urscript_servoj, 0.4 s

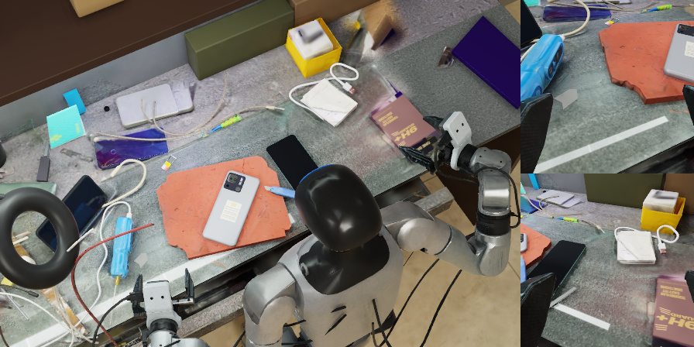R joints 30 -40 -89 -39 64 65 59, 160 -282 180, 89 37 -27, 37 -93 -6, 82. L joints 17 20 74 -39 -20 47 -84, 166 279 82, 88 -39 -26, -39 -92 4, 82. Camera -350 347 1431, 41 -22 -88, -48 -88 0
servoj([0.5217, -0.6898, -1.5604, -0.6752, 1.1085, 1.1295, 1.0330]) # right
rq_move(0) # right
servoj([0.2989, 0.3509, 1.2891, -0.6720, -0.3557, 0.8165, -1.4681]) # left
rq_move(0) # left

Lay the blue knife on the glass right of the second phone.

servoj([0.4647, -0.7165, -1.5272, -0.8084, 1.2241, 1.2394, 0.8775]) # right
rq_move(149) # right
